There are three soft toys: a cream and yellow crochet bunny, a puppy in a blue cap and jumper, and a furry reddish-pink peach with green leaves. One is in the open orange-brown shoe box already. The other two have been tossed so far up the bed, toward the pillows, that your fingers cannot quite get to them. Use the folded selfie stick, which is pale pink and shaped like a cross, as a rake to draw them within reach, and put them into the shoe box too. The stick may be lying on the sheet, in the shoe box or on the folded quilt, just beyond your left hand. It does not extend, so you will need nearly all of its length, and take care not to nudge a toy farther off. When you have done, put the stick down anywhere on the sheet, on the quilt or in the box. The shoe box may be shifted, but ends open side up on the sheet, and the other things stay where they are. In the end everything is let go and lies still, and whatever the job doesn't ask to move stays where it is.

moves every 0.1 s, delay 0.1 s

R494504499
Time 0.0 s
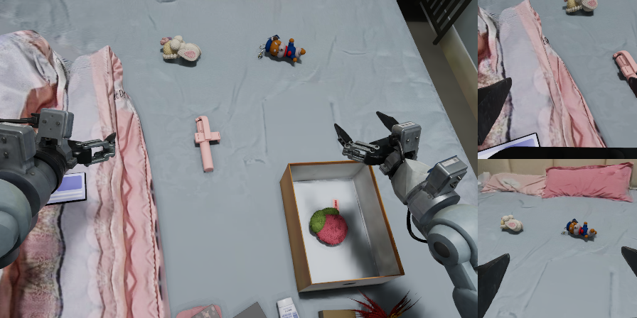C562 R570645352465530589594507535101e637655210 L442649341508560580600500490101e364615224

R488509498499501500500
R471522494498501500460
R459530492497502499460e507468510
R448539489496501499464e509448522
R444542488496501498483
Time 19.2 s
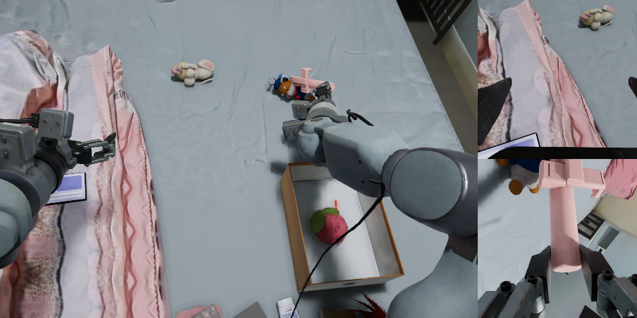C562 R577686404534542584470420552027e571586284 L442649341508560580600500490101e364615224

R470468509501496500490
R450480513502493499490e473491500
R440486516503491498490e470497505
R433492515503490498490
R435493515502490499490
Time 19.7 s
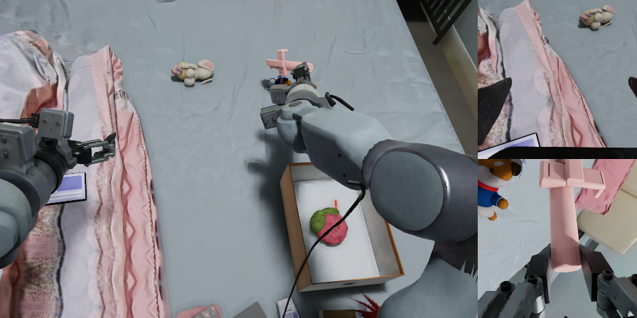C562 R556674409525539589464419546027e561580282 L442649341508560580600500490101e364615224

R435493516502490499490
R436492516503490499490
R435493516503490499490e484513510
R435493516503491498490e486515511
R441494523502492499490
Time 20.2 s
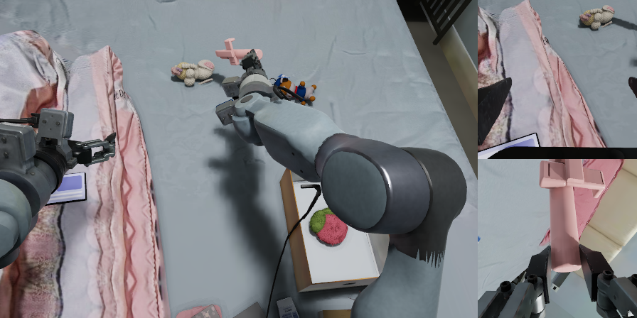C562 R522671415509534593454418535027e550585286 L442649341508560580600500490101e364615224

R444496530502492500490
R461496538503494500490
R471499542502496500490
R486499531
R494497519
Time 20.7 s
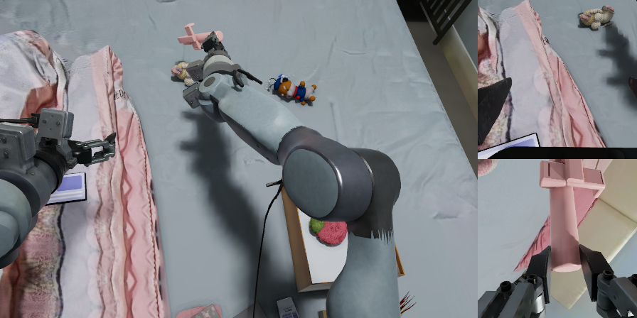C562 R499671430499532595449419527027e543599293 L442649341508560580600500490101e364615224

R498497509
R500499503
hold
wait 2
R501504500
R500509501499500499490
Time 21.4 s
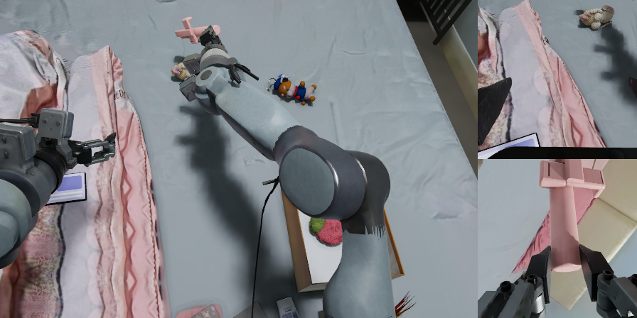C562 R497670433499532595450418527027e543605295 L442649341508560580600500490101e364615224

R499519502498500497490
R498526502497500497490
R498531502497500497490
R498531503497501497490
R499527502497501498490
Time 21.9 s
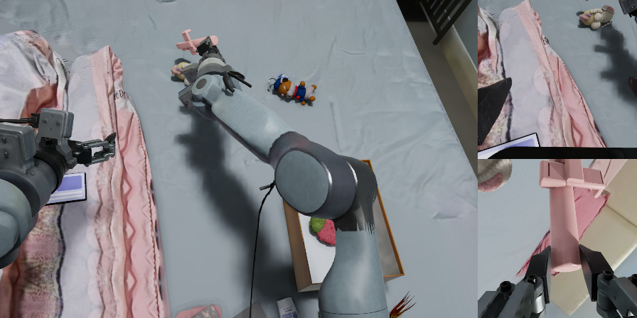C562 R496682434500535594444422529027e543612298 L442649341508560580600500490101e364615224

R499523500
R502512492499500499490
R505506483
R507500474e527487498
R507501467e532486497
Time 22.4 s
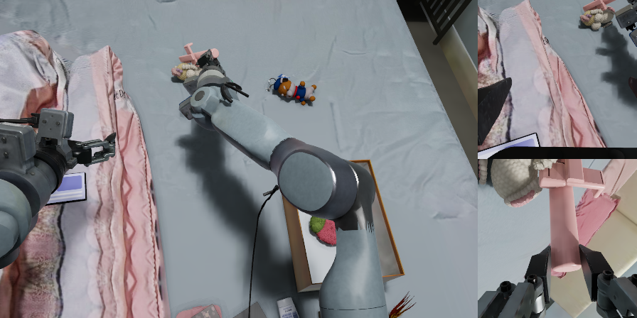C562 R498689430502537593443424531027e546616299 L442649341508560580600500490101e364615224

R505504460499500501490
R503502457
R505503455499500500490
R507503454
R506493460500498497490
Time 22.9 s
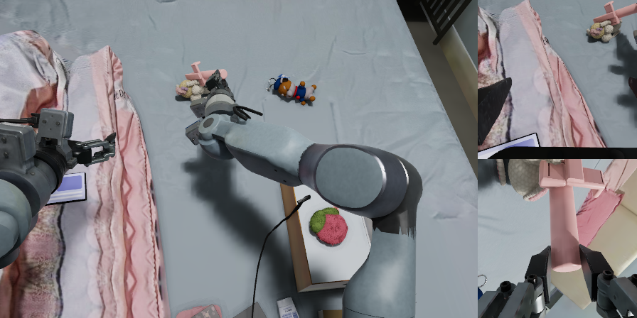C562 R503690411503538593446423533027e555603295 L442649341508560580600500490101e364615224

R510488466
R507473482
R500462494
R499464501
R499475502
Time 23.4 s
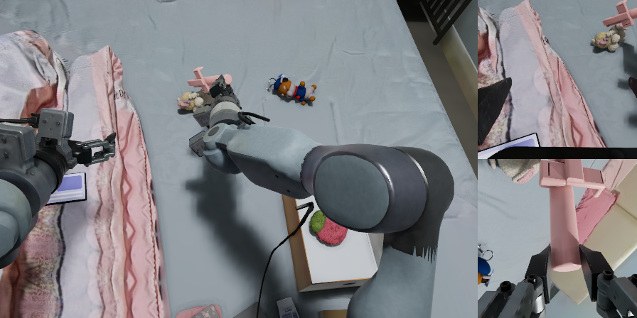C562 R506679400503538593443424533027e549585286 L442649341508560580600500490101e364615224

R500489500
R500495500
hold
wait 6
R501496498497501502490
R502491497494501505490
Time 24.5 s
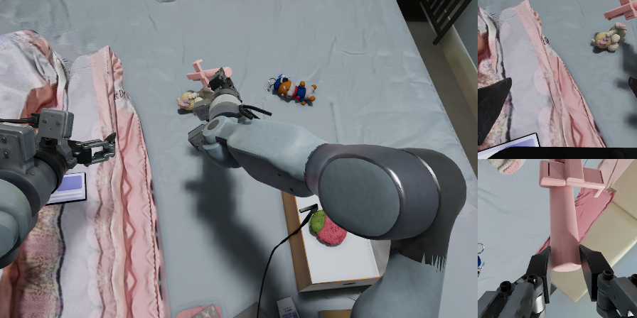C562 R506674400503539592444424534027e551581283 L442649341508560580600500490101e364615224

R504484493489502511490
R506483488483503515490
R505484485479503518490
R504490483477503520490e545501491
R505501483477503521490e546513499
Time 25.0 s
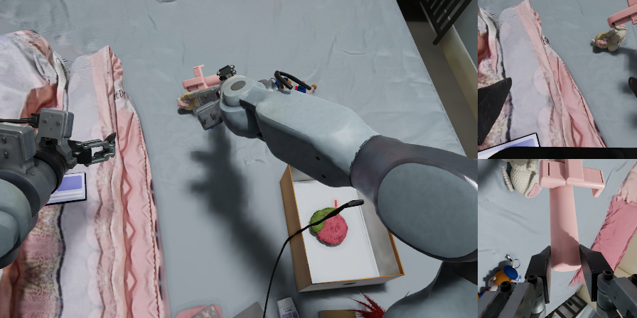C562 R508670392494566575462429560027e562575277 L442649341508560580600500490101e364615224

R503511483477503522490
R504527481476503521490
R505534483476503521490
R507541483475504521490
R507542483475504521490
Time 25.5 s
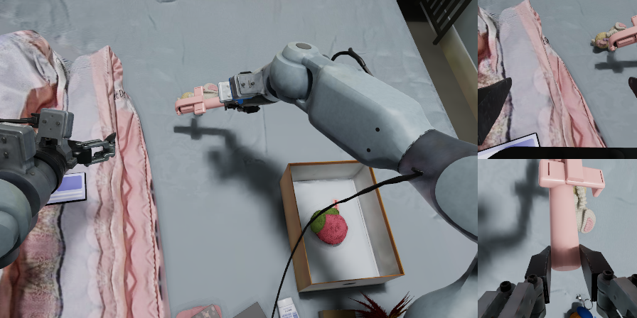C562 R509678382471586542485452587027e579585280 L442649341508560580600500490101e364615224

R507543483475503520490
R507544484476504520490
R507546486479504517490
R508549486482503515490
R504542491489502510490
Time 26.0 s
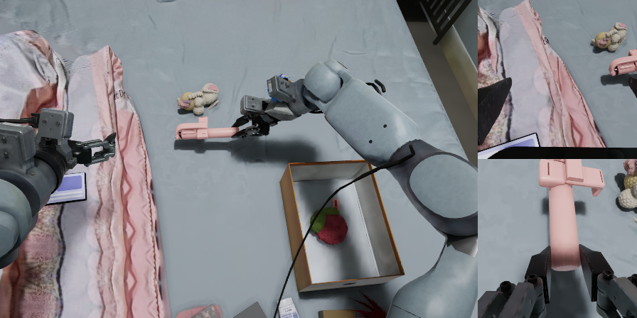C562 R512701370440580502500497600027e586610290 L442649341508560580600500490101e364615224

R505536496494502505490
R500520499497501503490
R499512500
R497503500500500501523
R497501500500500500523
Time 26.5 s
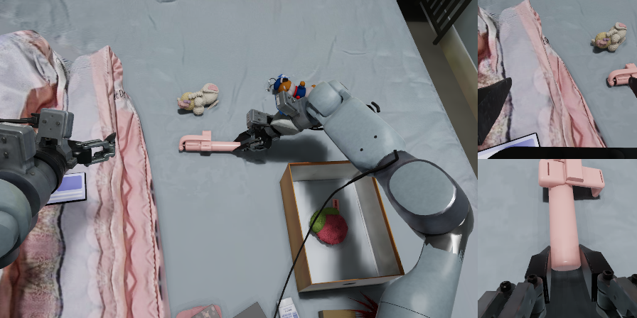C562 R514714369435576496502506600027e586622293 L442649341508560580600500490101e364615224

R497501500500500500519
R498501499500500500506
R498501499
hold
hold
